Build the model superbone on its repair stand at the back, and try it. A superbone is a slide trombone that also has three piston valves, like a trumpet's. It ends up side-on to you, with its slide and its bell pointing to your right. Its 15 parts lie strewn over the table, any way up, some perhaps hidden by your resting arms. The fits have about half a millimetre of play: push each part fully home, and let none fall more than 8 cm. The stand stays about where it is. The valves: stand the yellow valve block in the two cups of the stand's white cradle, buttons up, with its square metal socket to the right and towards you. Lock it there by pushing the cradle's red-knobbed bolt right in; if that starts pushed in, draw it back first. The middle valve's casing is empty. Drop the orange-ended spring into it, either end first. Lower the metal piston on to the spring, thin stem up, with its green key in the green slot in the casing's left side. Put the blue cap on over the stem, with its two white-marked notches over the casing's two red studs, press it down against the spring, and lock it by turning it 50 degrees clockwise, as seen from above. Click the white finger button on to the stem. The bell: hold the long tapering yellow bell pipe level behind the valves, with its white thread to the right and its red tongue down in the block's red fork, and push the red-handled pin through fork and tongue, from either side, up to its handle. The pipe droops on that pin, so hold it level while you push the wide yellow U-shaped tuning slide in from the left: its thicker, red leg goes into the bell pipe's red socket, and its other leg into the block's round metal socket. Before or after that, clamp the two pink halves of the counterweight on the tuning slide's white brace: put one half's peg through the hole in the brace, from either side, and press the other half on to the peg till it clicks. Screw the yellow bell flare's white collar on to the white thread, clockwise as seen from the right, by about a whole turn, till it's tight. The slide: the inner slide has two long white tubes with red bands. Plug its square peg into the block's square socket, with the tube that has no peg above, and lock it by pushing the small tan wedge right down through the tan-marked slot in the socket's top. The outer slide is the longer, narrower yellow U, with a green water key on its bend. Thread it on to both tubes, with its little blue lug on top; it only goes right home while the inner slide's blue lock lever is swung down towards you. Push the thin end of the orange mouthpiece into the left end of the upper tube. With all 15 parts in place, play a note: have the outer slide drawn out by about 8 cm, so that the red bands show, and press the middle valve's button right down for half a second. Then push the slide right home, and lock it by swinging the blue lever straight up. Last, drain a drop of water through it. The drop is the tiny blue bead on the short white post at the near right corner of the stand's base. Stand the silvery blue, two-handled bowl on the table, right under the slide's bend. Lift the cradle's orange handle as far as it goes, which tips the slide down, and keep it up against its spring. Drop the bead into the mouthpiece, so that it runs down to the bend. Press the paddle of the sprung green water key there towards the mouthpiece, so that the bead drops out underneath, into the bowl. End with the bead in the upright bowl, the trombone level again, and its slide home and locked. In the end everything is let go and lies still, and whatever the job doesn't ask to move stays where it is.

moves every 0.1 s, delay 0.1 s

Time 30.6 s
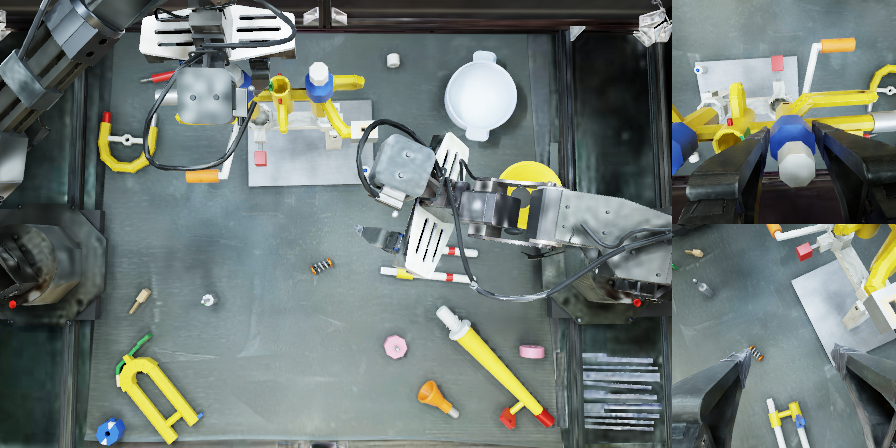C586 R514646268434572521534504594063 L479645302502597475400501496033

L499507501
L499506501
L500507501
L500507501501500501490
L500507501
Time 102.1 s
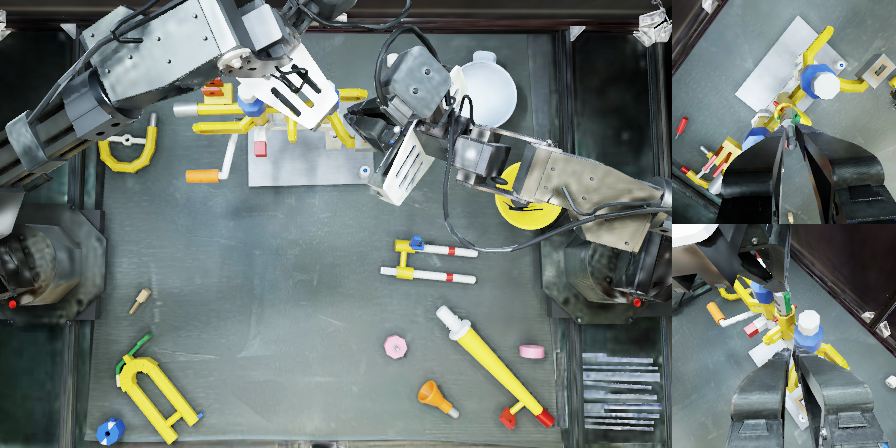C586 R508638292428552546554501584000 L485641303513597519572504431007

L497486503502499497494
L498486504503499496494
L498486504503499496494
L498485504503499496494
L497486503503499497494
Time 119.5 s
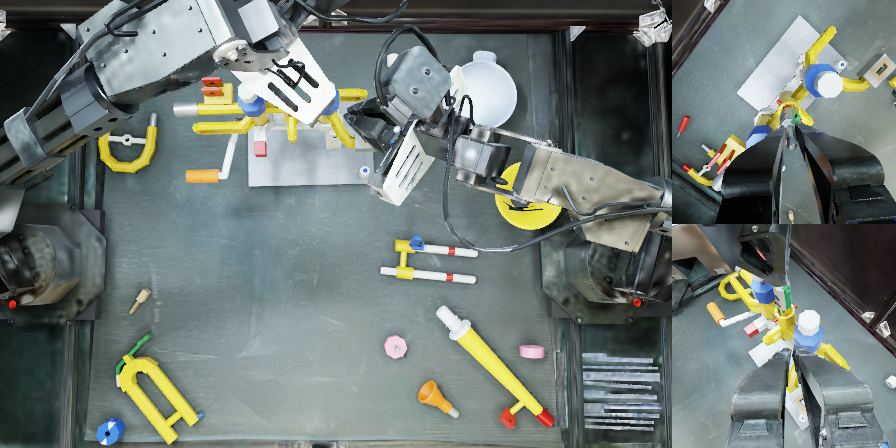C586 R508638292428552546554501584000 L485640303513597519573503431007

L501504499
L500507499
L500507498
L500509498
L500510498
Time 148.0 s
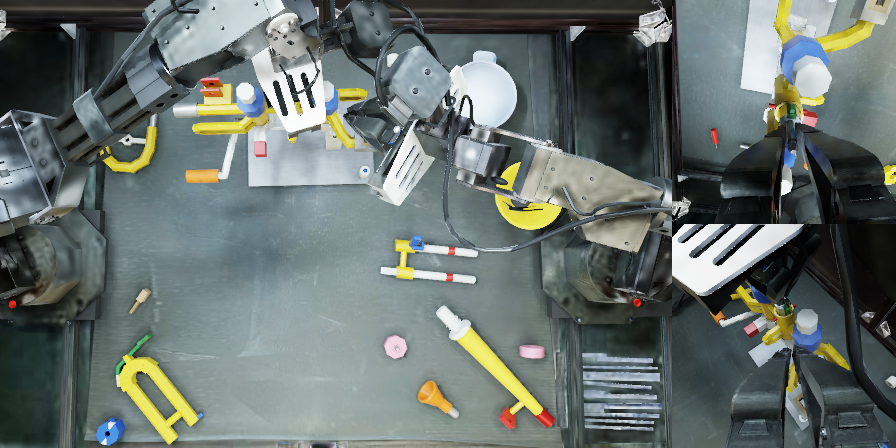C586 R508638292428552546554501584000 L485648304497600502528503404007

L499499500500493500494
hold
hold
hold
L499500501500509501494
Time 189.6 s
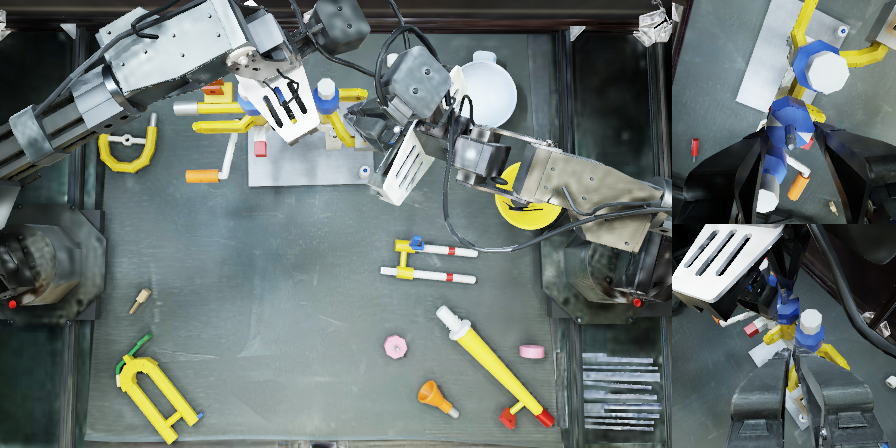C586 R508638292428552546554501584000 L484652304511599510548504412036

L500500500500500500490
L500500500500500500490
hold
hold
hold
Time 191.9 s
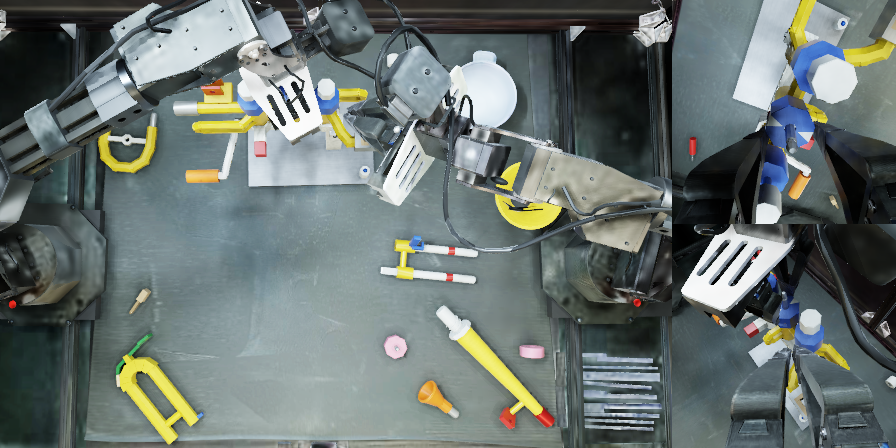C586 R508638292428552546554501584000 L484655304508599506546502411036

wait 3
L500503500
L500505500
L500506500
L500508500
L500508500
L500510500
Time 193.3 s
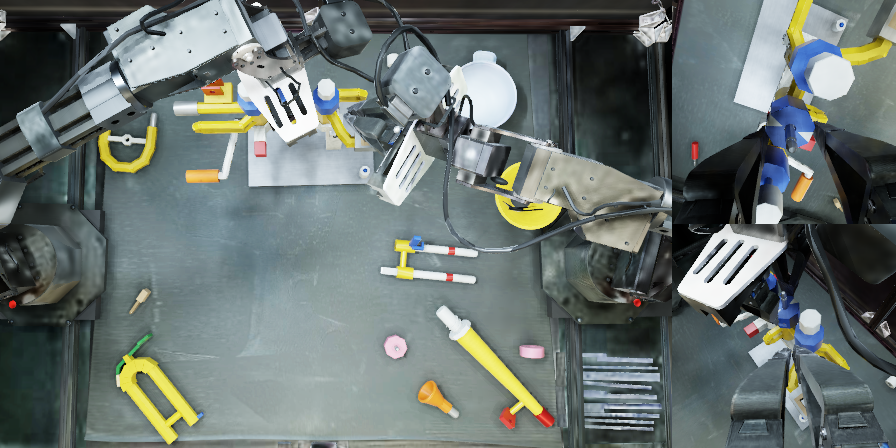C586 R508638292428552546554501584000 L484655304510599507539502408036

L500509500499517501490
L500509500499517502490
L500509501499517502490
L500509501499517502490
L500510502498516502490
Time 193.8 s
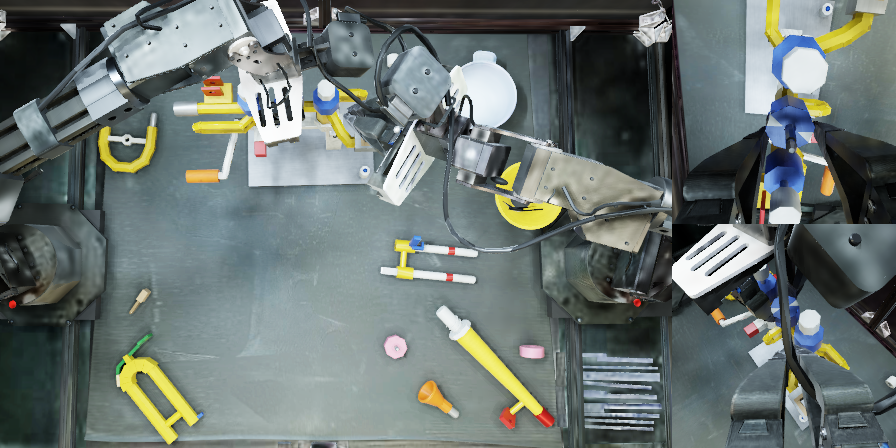C586 R508638292428552546554501584000 L485655305511599505515503401036

L500509501498516502490
L500509502498516502490
L500510502499517502490
L501510502499517502490
L501510502498517502490
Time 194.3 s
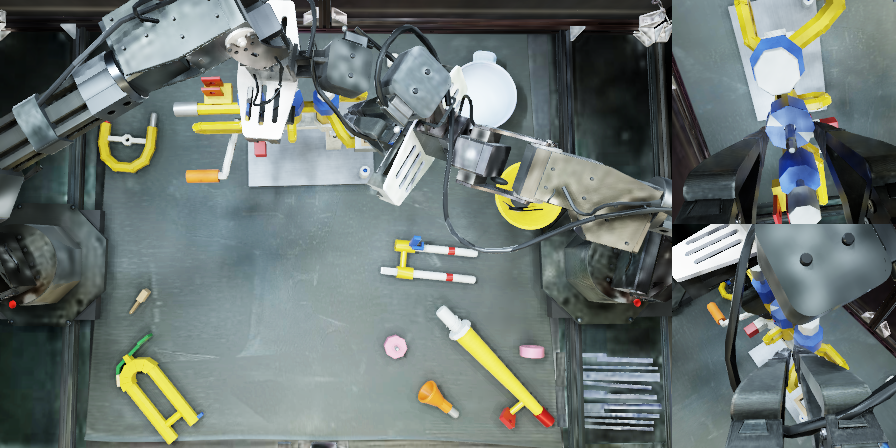C586 R508638292428552546554501584000 L486655306513599502485504401036

L501510502498516502490
L501510501498512502490
L501510501499509502490
L501510501499507502490
L501509501499507502490
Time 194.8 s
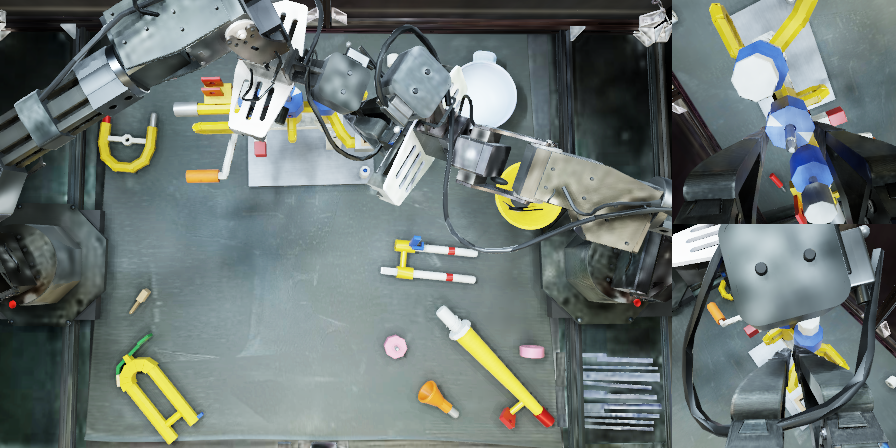C586 R508638292428552546554501584000 L487655306513599500466505406036

L500510501498507502490
L501510502498506502490
L501510501498506503490
L500500500500500500490
L500500500500500500490
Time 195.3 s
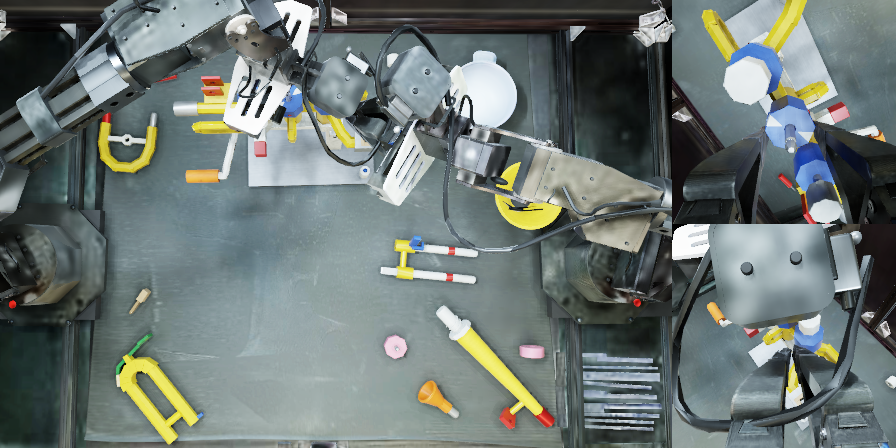C586 R508638292428552546554501584000 L487655307513599499460504408036

L501501500
hold
L500499500
L501497500
L500498500500500500514
L500497499500500500514
L500498500500500500512
L502498499
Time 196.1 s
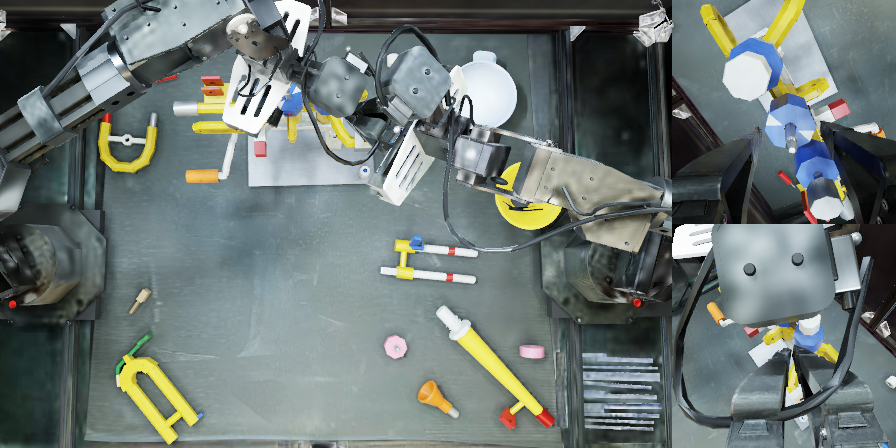C586 R508638292428552546554501584000 L486655307511599499461504408048

L503497498
L503496498
L503496498
L502486498
L501477499
L499469500
L499467501501500497500
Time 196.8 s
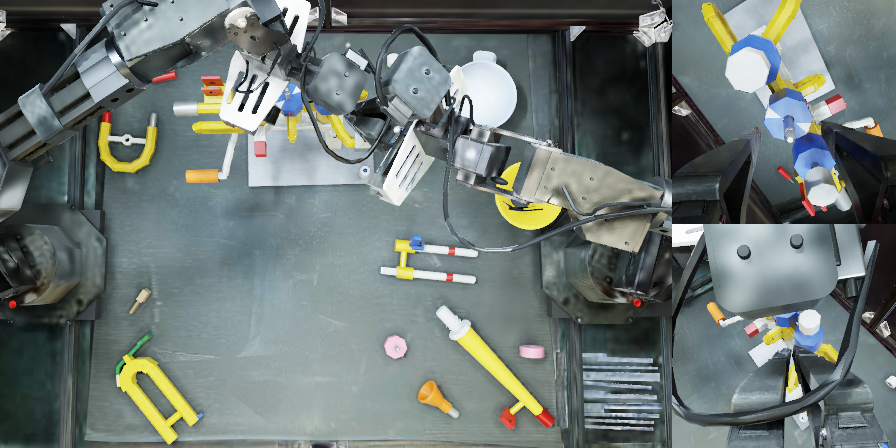C586 R508638292428552546554501584000 L485651307510599499460503408048

L497465502503500494500
L497465503504500492500
R513509500498504499540 L496464503505500491500
R525518500496507497540 L495464502505500491500
R528521501496508496536 L496469501505500492500
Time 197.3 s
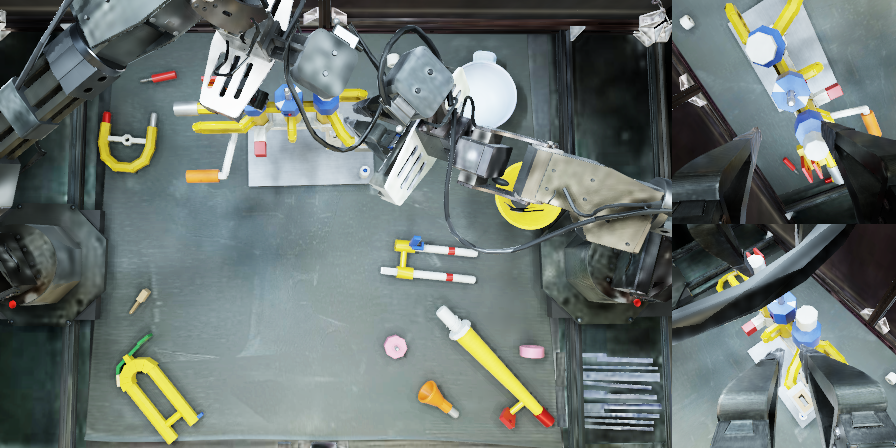C586 R510639292430553547556502583021 L484641308515599502461508408048

R528523503496509496516 L497473501504501493500
R530528507495511495505 L498476500504501493500
R530529508495511495500 L498477500504500493500
R529532511495512495500 L498478500503500494500
R529533515494514495500 L498481500503500495500
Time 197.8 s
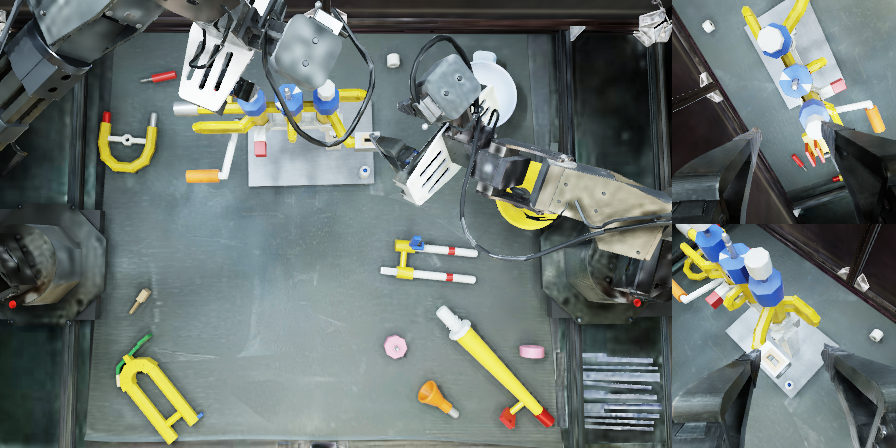C586 R523651294441562552569505572047 L482633309521597507461515409048

R527533516494513494500 L498482500502500495500
R525533518494513494500 L499482499502500495500
R523537520494514493500 L499483500502501495500
R520536519494514494500 L499484499502501495500
R517536521494513494500 L499485498502500496500
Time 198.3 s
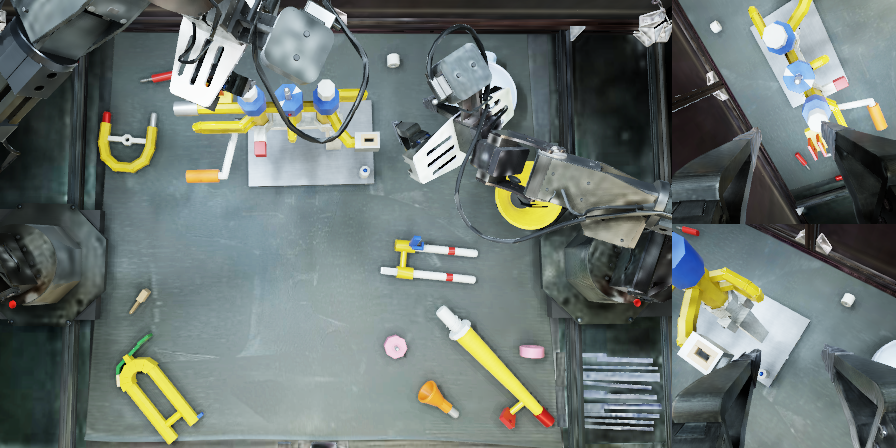C586 R531663301457570557583505556047 L482631310523597509461517409048

R516537524494513493500 L500486498502500496500
R515535524494513493500 L500486498502500496500
R511533525494513494500 L500487498502500496500
R507532527494514495500 L500488498501500496500
R505529529494513495500 L501489498501501496500
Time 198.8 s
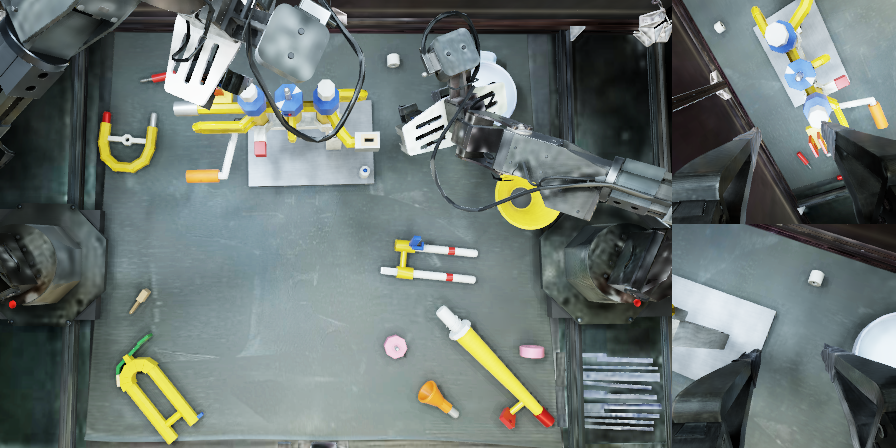C586 R535678311474579556592502539047 L481630310524597510462519410048

R502527531494513495500 L500490498501501497500
R499527532495513496500 L501490498501500497500
R498523529496512497500 L501490497501500497500
R496521527496510497500 L501490497501500497500
R495518525497508497500 L501490498501500497500
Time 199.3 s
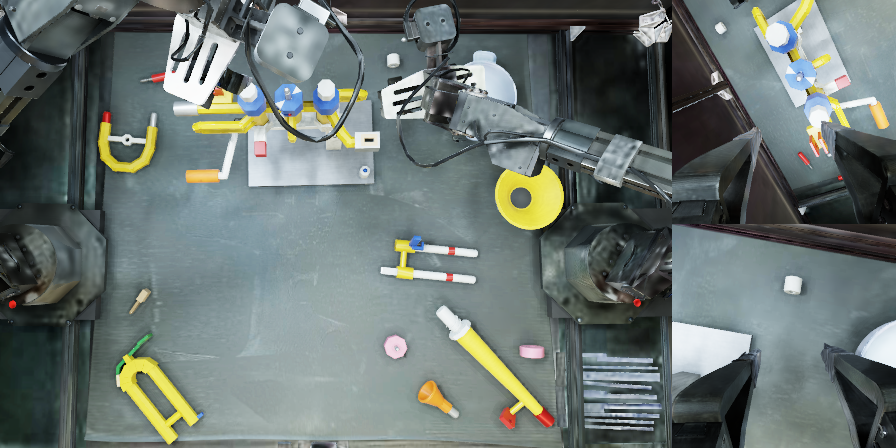C586 R535689321488584553597498524047 L481629310524596510461519410048

R496514521498507498500 L501490497501500497500
R497512517499505499500 L501491497501500497500
R498511514499503500500 L500491498501500497500
R498509512 L501490497501500497500
R499507510 L500490498501500497500
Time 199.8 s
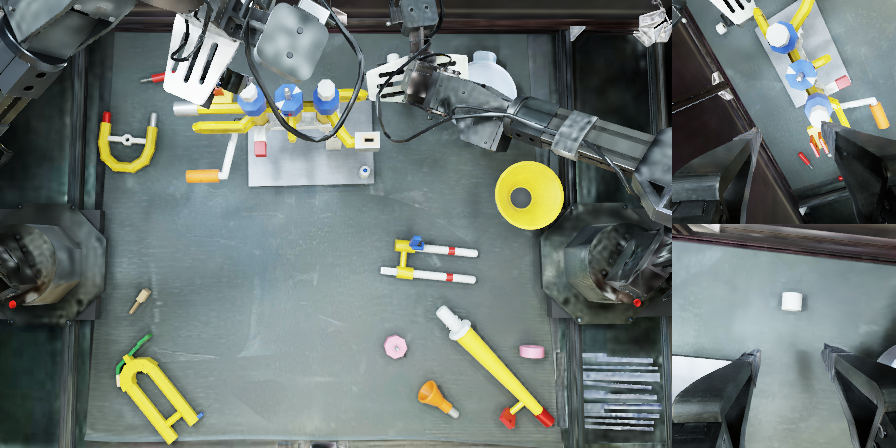C586 R532697328494586551598496518047 L481629310525596510461519410048

R499505509 L500491497
R500505508 L501491497
R500504508 L501491497
R501503508 L501491497
R500502507 L500491498
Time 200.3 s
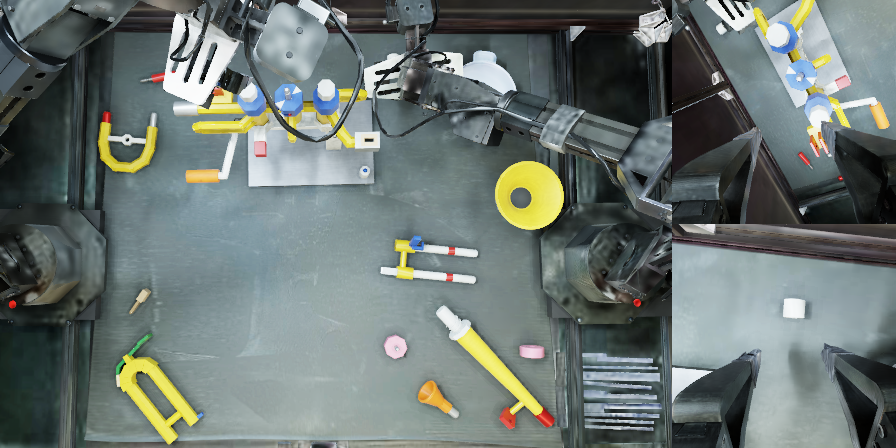C586 R532701330494586550598496518047 L481629310525596510461519410048

R501502508 L501491497
R501500506 L500491498
R501498505 L501491497
R501496505 L501491497
R502497504 L501491497
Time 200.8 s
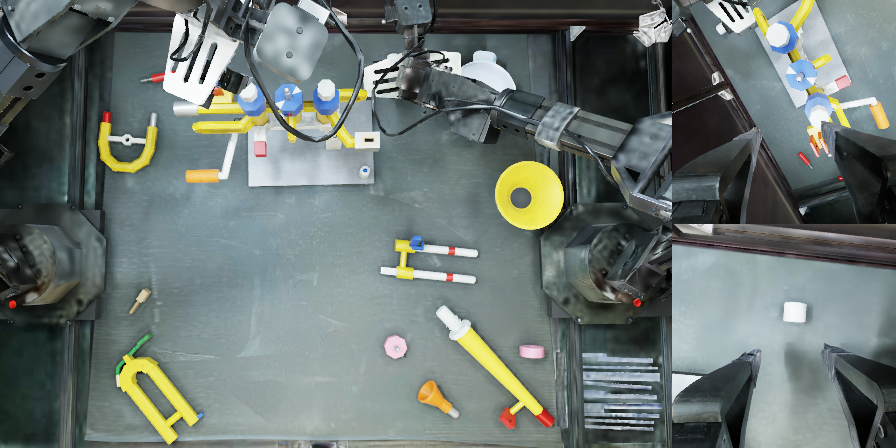C586 R531702331494586551598496518047 L481629310525596510461519410048

R502497504 L500491497
R502497504 L501491497
R501497504 L501492497
R502497504 L501493498
R501497504 L501493498
R500497503 L501493498
R500497503 L500494498
R500498502 L501494498
R500498502 L501493498
R500498502 L501494498
R500498502 L500494498
R500498502 L501493498
R501498502 L501493498
R501498502 L501494498
L501494498
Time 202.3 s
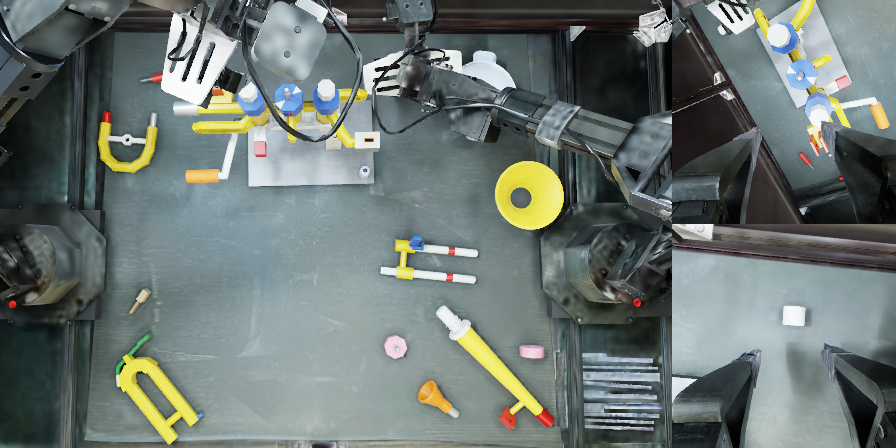C586 R532701332494586551598497517047 L481628310525596510462520410048

L501494498
L501494498
L501494498
L501494498
L501494498
L501494498
L501494498
L500494498
L501494498
L501494498
L501494498
L501494498
L501494498
L501494498
R499505503500504500500 L501494498
R499511506501507500500 L500495498
R499516509501508499500 L500495498
R499520509500507498500 L500495498
R499520508500505498500 L501496498
R500518507500503498500 L501496498
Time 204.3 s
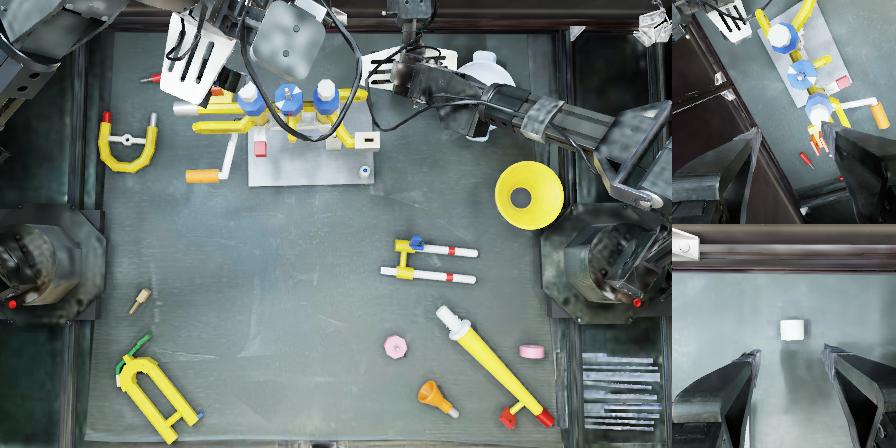C586 R531705336499585553600497507047 L481628310526596511462520410048

R501514505 L501497498
R501513504 L501497498
R501512505 L501497498
R501512505 L501498499
R501511504
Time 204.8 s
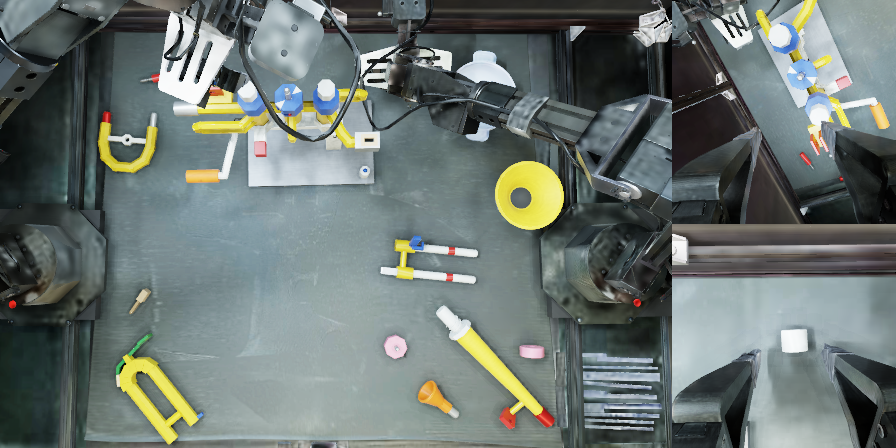C586 R531709337501585553600496506047 L481627310526596511462521410048

R501511503
R501510503
R501509503
R501507502
R502506501
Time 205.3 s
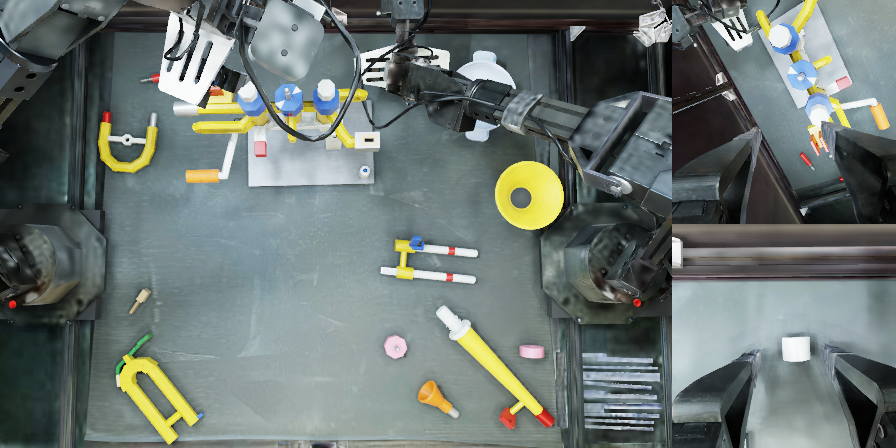C586 R531711339501585553600495506047 L481627310527596511462521410048

R502506500
R502505500
R502505500499501500460
R502505500499501500460
R502506499499501499468
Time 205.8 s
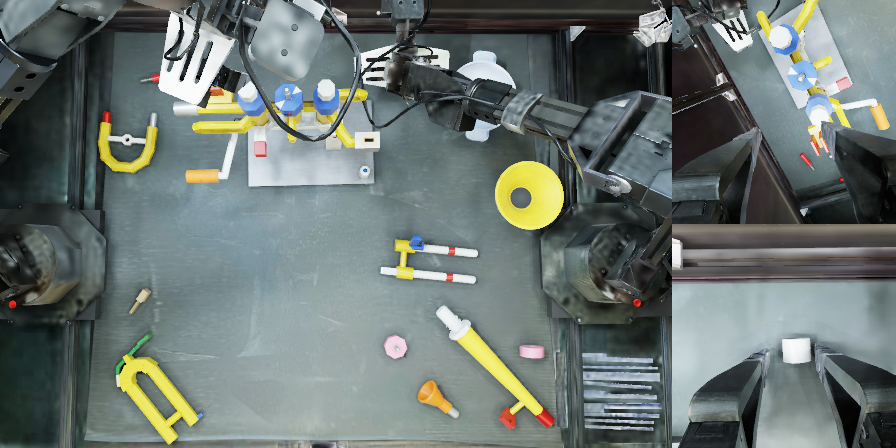C586 R531711339500585553600496506021 L481627310527596511462521410048

R502506499500500499480
R501505499500500499480
R501505499499500499480
R501506498
R501505499
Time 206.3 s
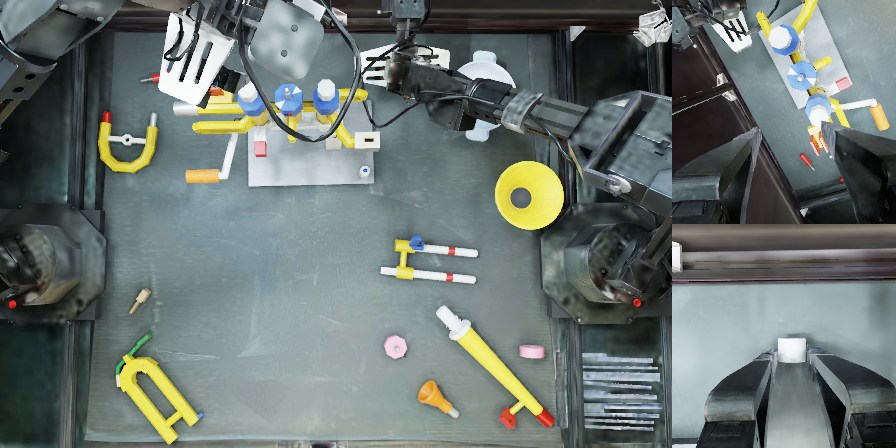C586 R531711339500585553600496505021 L481627310527596511462521410048

R502506499
R502505499
R501505499
R502505499
R502506499
R502506499
R502505499
R501505499
R501505499
R501505499
R501505499
R502505499
R502505499
R501505499
R502505498
R502505498
R502505499
R502505498
R502505498
R502505498
R502505498
R502505498
R502505498
R502494498 L492501496496499500500
R502483498 L483503492493497499500
R499472497498503502490 L479503491491496499500
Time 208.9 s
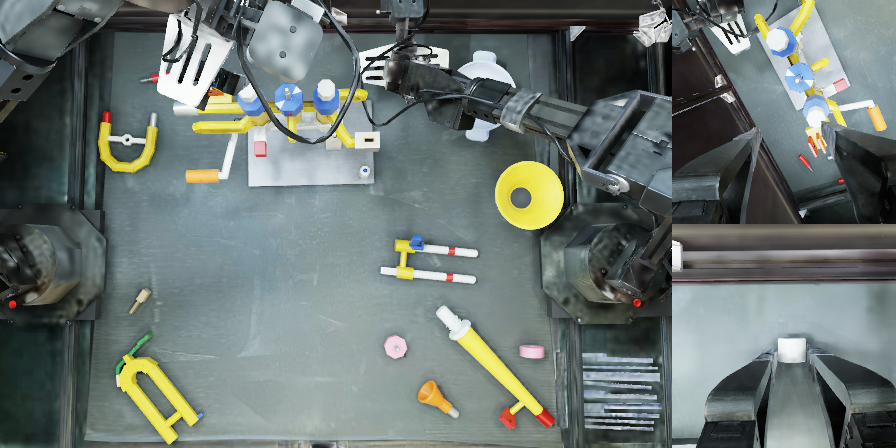C586 R531711339501585552600495506021 L481627308528596509462519409048

R495462498498504505490 L480505494492496499500
R490455496496507508490 L484505495493496500500
R488453493493509510490 L487505496494497500500
R490464495495507509490 L491505498496498501500
R489464493494508510490 L493505499497499501500
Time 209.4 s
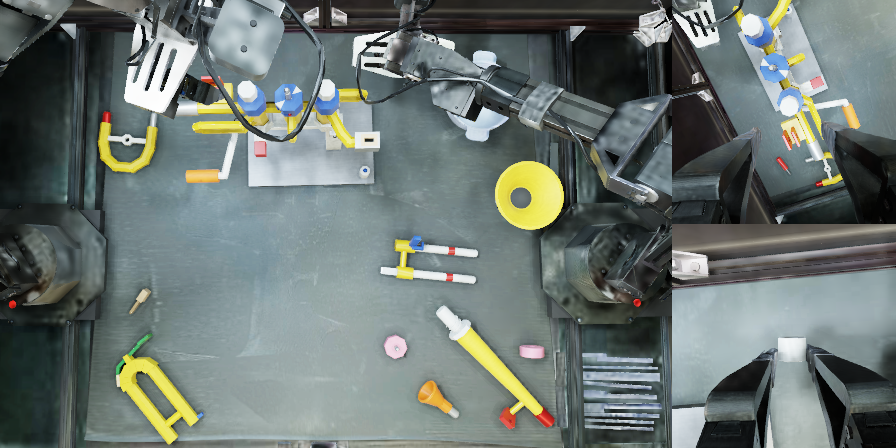C586 R528697336499590544600502497021 L474628305530596501467512406048

R487461491492509511490 L493504499497498500500
R488464493493508509490 L494505500497498501500
R487461492493508510490 L494504501
R486459490491510512490 L495505500
R488465492493508510490 L495505500
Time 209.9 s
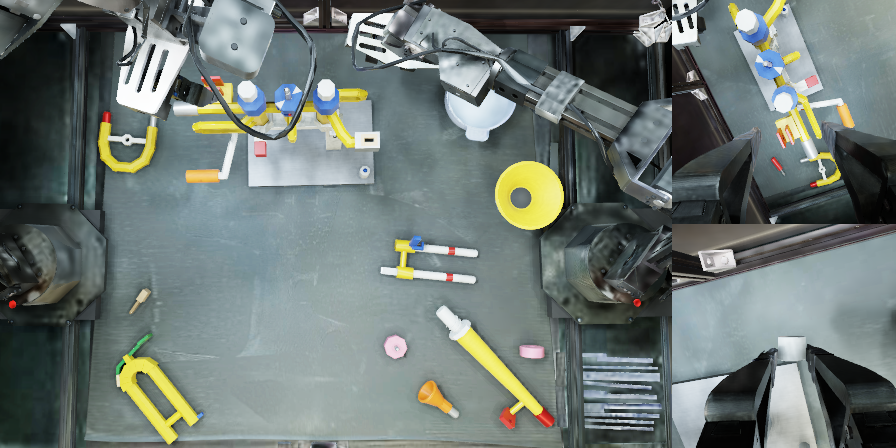C586 R523685331493595532598513483021 L472628304530595500468510406048

R488464492493509511490 L496504501
R486461489491511513490 L497505501
R489467493494508510490 L497504501
R488466492493509511490 L497504502
R486463489490511512490 L498504502
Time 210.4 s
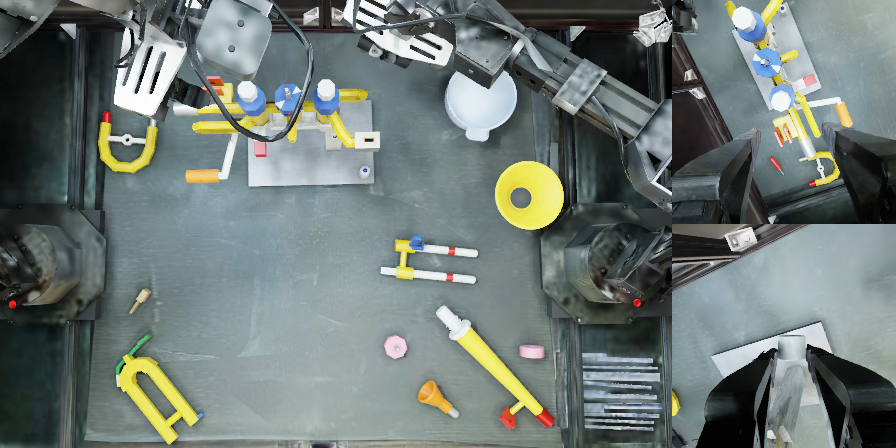C586 R519674327484597521592522468021 L472628304530596500468510406048

R483458487489513514490 L498505502
R483456486489513515490 L497504502
R483458486488513515490 L498505502
R482458486488513515490 L497504502
R483460486488512515490 L498504502
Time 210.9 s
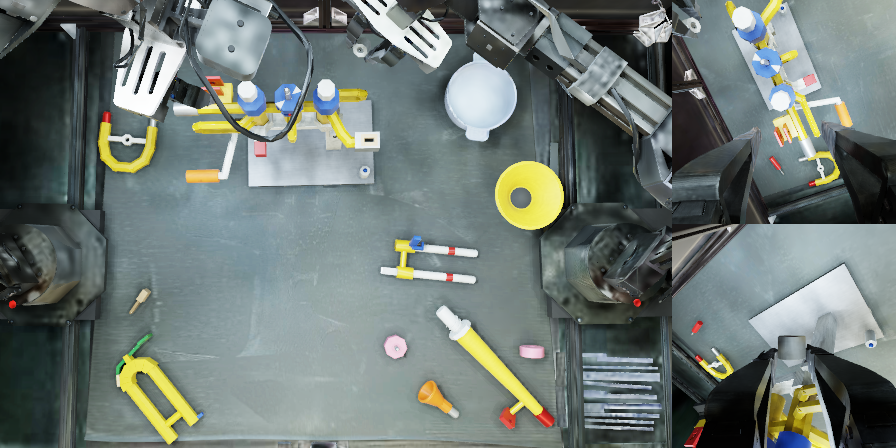C586 R512662322471595508580528447021 L472628304530596500468510406048

R483461486489512516490 L498504502
R483462485488513516490 L498504502
R482463485488513515490 L497504502
R482465485488513515490 L497504502
R482466485489512515490 L498504502
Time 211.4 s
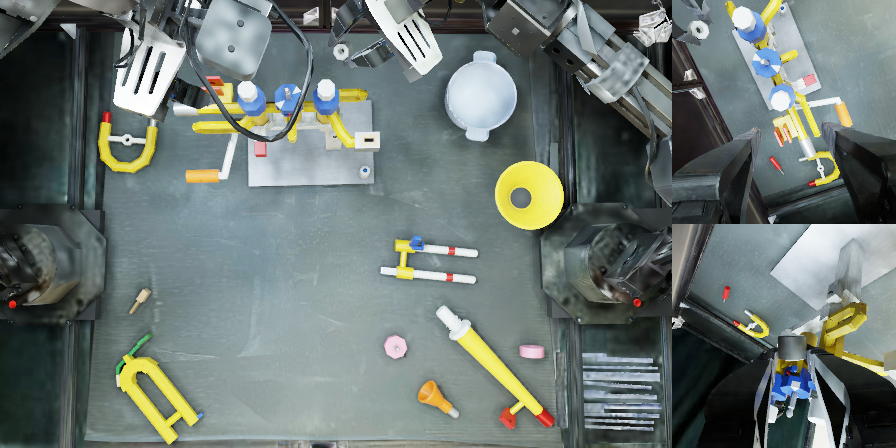C586 R505649315453588496560529425021 L472628304530596500468510406048

R482467484489512516490 L497504502
R482470483488512516490 L498505502
R483475482487513515490 L498505502
R483478481487512514490 L498504502
R482479479487511514490 L498505502
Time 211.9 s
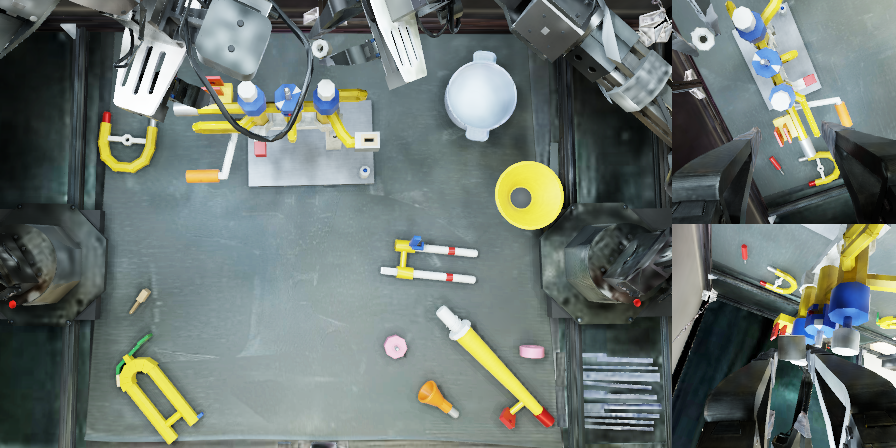C586 R499639312436576493539525411021 L472628304530596500468510406048

R481480477487511514490 L497504502
R482483478487511514490 L498504502
R483485479487511514490 L498505502
R485489481488510512490 L498505502
R487492483490508510490 L498504502
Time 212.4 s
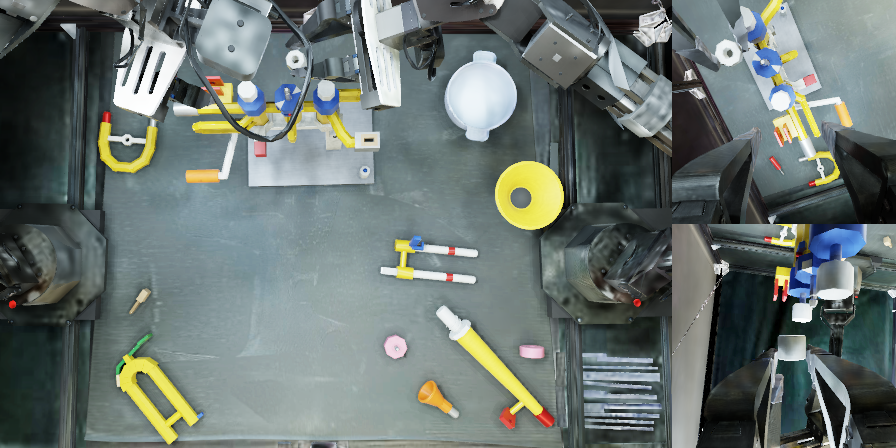C586 R492633306421561494517512402021 L472628304530595500468510406048

R490496485492506508490 L498504502
R493501487494504506490 L498505502
R496505491496502504490 L498505501
R497506492498501503490 L498504502
R498505493 L497504502
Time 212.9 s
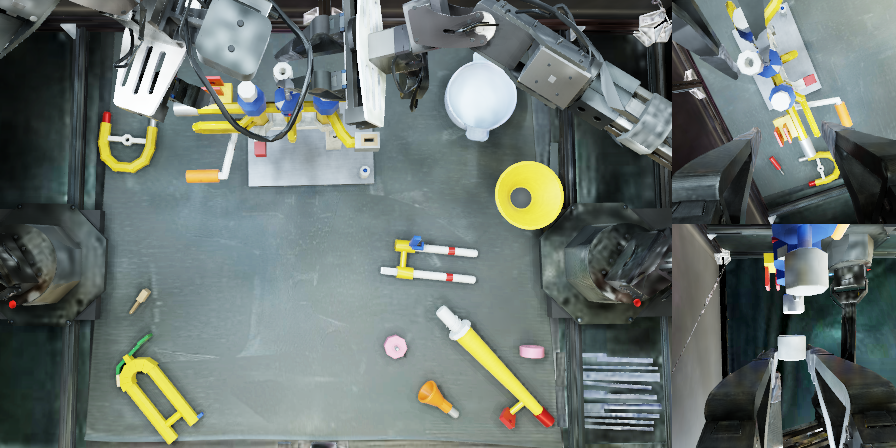C586 R489635303416554495508504400021 L472628304530595500468510406048

R499505492 L498505502
R499504492 L498505501
R499503493 L497504502
R499503493 L497504502
R499501493 L498505502
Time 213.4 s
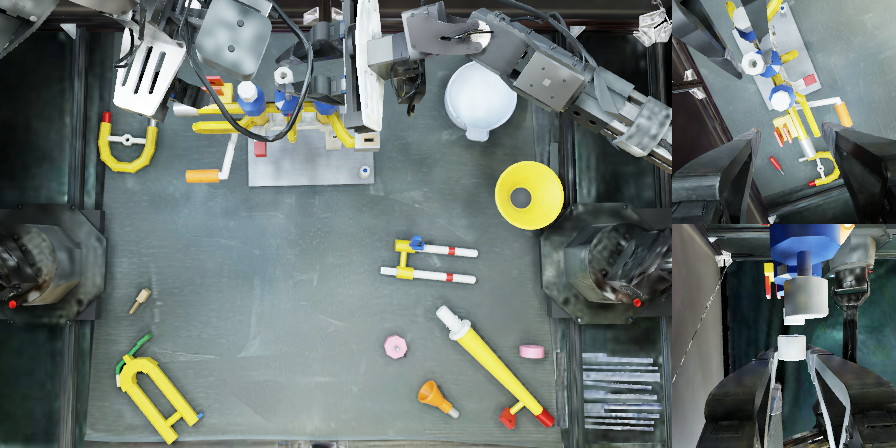C586 R489637303415553496508504400021 L472628304530595500468510406048

R499500493 L497504502
R498499492 L498505502
R499499493 L497504502
R499499494 L498505502
R499499496 L498505502
